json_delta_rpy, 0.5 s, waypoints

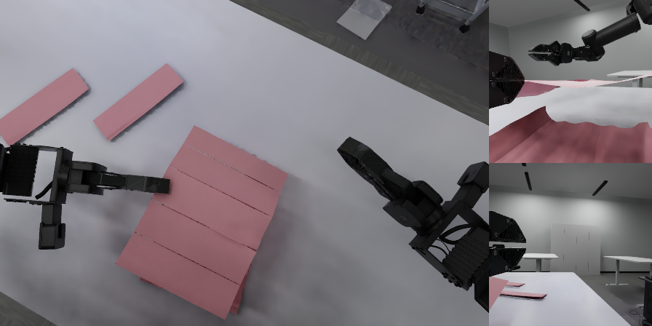R 459 -147 193, 28 96 -1, 0 -1 -100, 8. L 261 107 133, 38 -92 -10, -1 10 -99, 1. Camera 270 -54 748, 15 8 -98, 47 -88 0

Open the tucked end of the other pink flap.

{"right": {"position": {"x": 0.0, "y": 0.2, "z": 0.1}}, "left": {"position": {"x": -48.7, "y": -4.7, "z": -34.0}, "rotation": {"roll": 3.2, "pitch": 0.1, "yaw": 6.1}, "grip": 0.00}}
